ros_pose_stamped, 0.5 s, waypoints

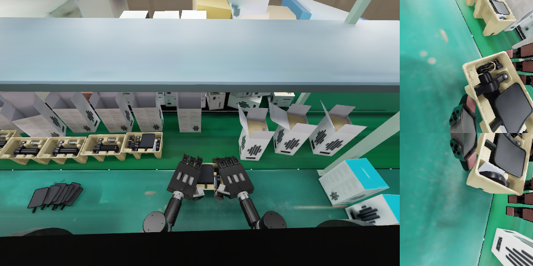R 436 -123 98, 32 83 -46, 76 -51 -40, 101, tips -44 83 163, 45 199 217, 26 222 191, 19 238 158. L 445 25 98, 20 -75 -63, -87 -43 24, 101, tips -43 -88 160, 46 -208 204, 21 -229 178, 12 -243 145. Base. Camera 114 -1 938, 61 -2 -79, -3 -100 1
right_pose: {position: {x: 0.4364, y: -0.1229, z: 0.0979}, orientation: {x: -0.798, y: -0.307, z: -0.347, w: 0.386}}
right_gripper: {position: 0.1010}
right_thumb: {thumb_x: -0.0441, thumb_y: 0.0830, thumb_z: 0.1633}
right_index: {index_x: 0.0449, index_y: 0.1986, index_z: 0.2173}
right_middle: {middle_x: 0.0263, middle_y: 0.2223, middle_z: 0.1915}
right_ring: {ring_x: 0.0186, ring_y: 0.2376, ring_z: 0.1582}
left_pose: {position: {x: 0.4447, y: 0.0246, z: 0.0985}, orientation: {x: 0.791, y: -0.432, z: 0.298, w: 0.313}}
left_gripper: {position: 0.1009}
left_thumb: {thumb_x: -0.0432, thumb_y: -0.0882, thumb_z: 0.1601}
left_index: {index_x: 0.0462, index_y: -0.2076, index_z: 0.2039}
left_middle: {middle_x: 0.0215, middle_y: -0.2290, middle_z: 0.1780}
left_ring: {ring_x: 0.0125, ring_y: -0.2429, ring_z: 0.1449}
base: {forward: 0.0000, left: 0.0000, turn_left: 0.000}

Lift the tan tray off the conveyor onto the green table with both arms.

right_pose: {position: {x: 0.4366, y: -0.1229, z: 0.0928}, orientation: {x: -0.798, y: -0.307, z: -0.346, w: 0.386}}
right_gripper: {position: 0.1000}
right_thumb: {thumb_x: -0.0441, thumb_y: 0.0828, thumb_z: 0.1637}
right_index: {index_x: 0.0454, index_y: 0.1985, index_z: 0.2172}
right_ring: {ring_x: 0.0187, ring_y: 0.2377, ring_z: 0.1583}
left_pose: {position: {x: 0.4448, y: 0.0247, z: 0.0933}, orientation: {x: 0.791, y: -0.432, z: 0.298, w: 0.313}}
left_gripper: {position: 0.0996}
left_thumb: {thumb_x: -0.0431, thumb_y: -0.0886, thumb_z: 0.1596}
left_index: {index_x: 0.0469, index_y: -0.2072, index_z: 0.2035}
left_middle: {middle_x: 0.0221, middle_y: -0.2288, middle_z: 0.1777}
left_ring: {ring_x: 0.0127, ring_y: -0.2431, ring_z: 0.1450}
base: {forward: 0.0000, left: 0.0000, turn_left: 0.001}
